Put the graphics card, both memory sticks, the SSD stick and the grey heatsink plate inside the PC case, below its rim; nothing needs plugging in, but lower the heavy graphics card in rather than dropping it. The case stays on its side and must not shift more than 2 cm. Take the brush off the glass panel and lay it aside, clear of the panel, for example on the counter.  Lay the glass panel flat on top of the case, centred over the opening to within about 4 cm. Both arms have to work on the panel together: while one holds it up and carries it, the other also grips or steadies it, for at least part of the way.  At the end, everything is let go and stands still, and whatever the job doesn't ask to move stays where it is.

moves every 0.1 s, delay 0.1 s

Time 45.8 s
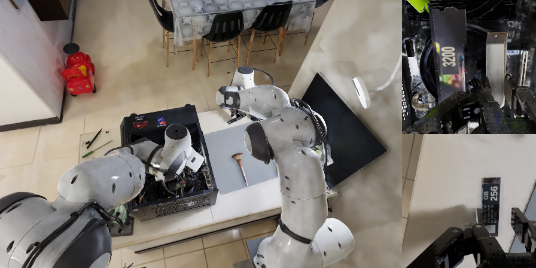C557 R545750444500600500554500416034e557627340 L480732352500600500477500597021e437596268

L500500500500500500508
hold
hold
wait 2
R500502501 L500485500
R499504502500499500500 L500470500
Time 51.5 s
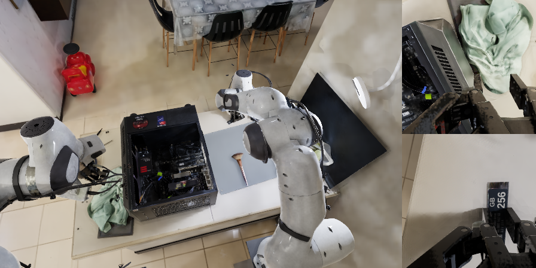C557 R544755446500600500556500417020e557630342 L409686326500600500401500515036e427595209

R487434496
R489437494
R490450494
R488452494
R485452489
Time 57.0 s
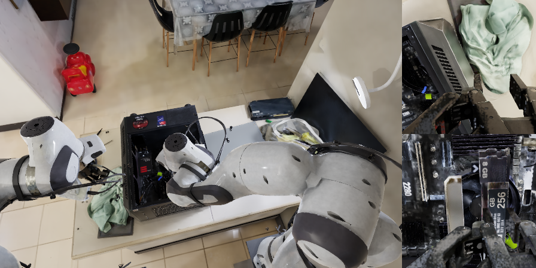C557 R480726339500600500524500403020e560592285 L409686326500600500401500515036e426595209

R499504501
R499503501
R499503501
R500502501500501500515
R500500502500501500515
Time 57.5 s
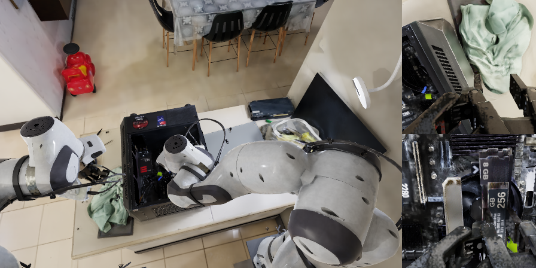C557 R480729339500600500524500403020e558593286 L409686326500600500401500515036e426595209

R499499502500501500515
R499498501500500500508
hold
hold
hold
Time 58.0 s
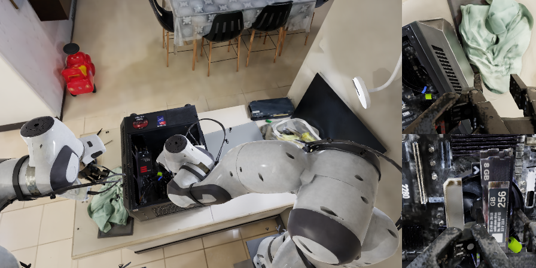C557 R480729340500600500523500403036e559592286 L409686326500600500401500515036e426595209

hold
hold
R500476500
R500451500
R504440503500501500500
R507450505500502500500
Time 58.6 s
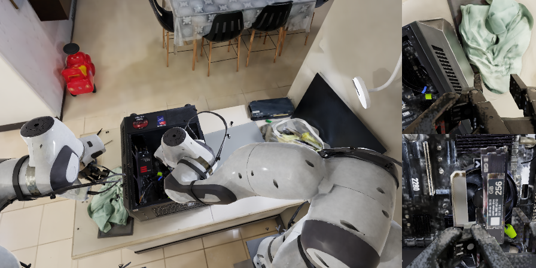C557 R480715340499600501523501403036e563591281 L409686326500600500401500515036e426595209

R511467516500505500500
R514470521499506500500
R518478525499507500540
R518487526500508500540
R515494523500507500540
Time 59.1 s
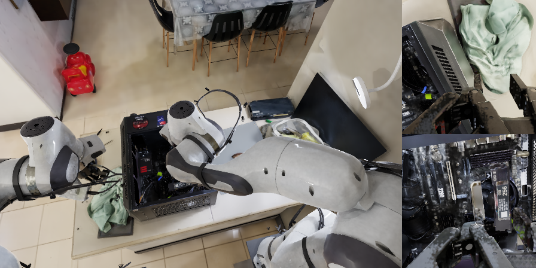C557 R487698350499600500512500401042e571590275 L409686326500600500401500515036e426595209

R516497523500506500540
R517499526500507500532
R521501531501509500523
R512501521501506500514
R511500519500505500505
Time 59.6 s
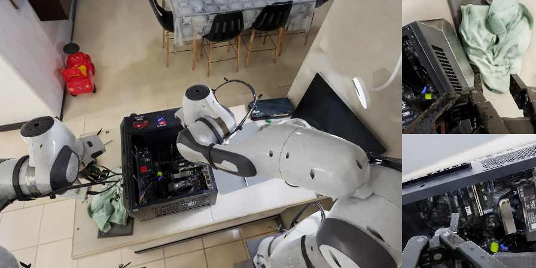C557 R495697363499600501498501400083e571590278 L409686326500600500401500515036e426595209

R515500523500507501500
R522501532500508501500
R514502522500505500500
R510501519500505500500
R515500524501508500500
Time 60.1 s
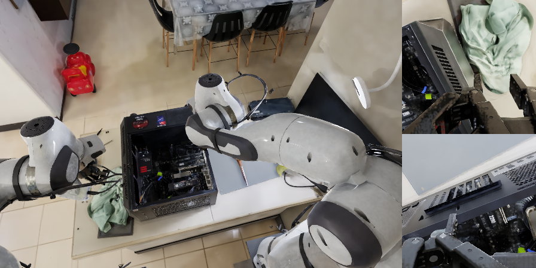C557 R503697375498600501487501401088e570590282 L409686326500600500401500515036e426595209

R522500532501509500500
R514501522500505500500
R511501520500505500500
R515500524500507500500
R521500532500509500500
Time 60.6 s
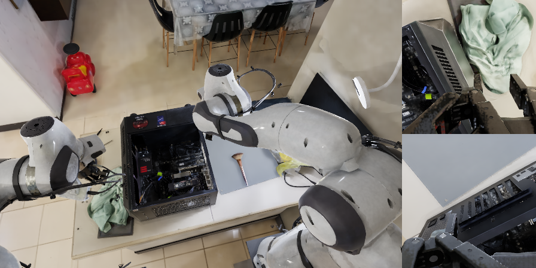C557 R512697388498600502472501404088e568591288 L409686326500600500401500515036e426595209

R513501522500506500500
R511500520500505500500
R516499523500507501500
R522501531500509501500
R513502522500506500500
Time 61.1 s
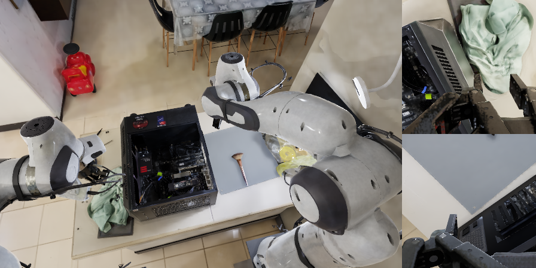C557 R521696402498600503459501409088e567593295 L409686326500600500401500515036e426595209

R510501520500505500500
R515500524500508500500
R523502531500509500500
R512503520500505500500
R508504518500506501500
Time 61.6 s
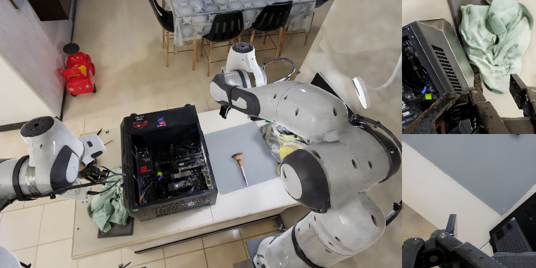C557 R529697414498600503447502415088e566595302 L409686326500600500401500515036e426595209

R513506522500509501500
R519509528500508500500
R516514526500509500500
R512515524501511501500
R512513519501508501500
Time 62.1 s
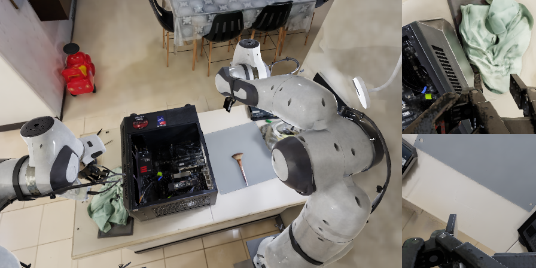C557 R537702426498600504434501425088e564600312 L409686326500600500401500515036e426595209

R511519518500508500500
R509522518500510500500
R508520516501508500500
R507523513501507501500
R506525510501509501500
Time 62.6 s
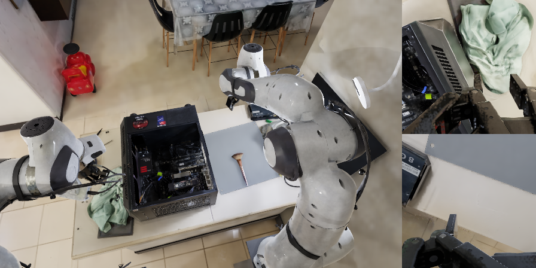C557 R543712435498600505423501437088e562606321 L409686326500600499401500515036e426595209

R506527510500508500500
R504530509500507500500
R501529506501508501500
R503532505501508501500
R502535503501508500500
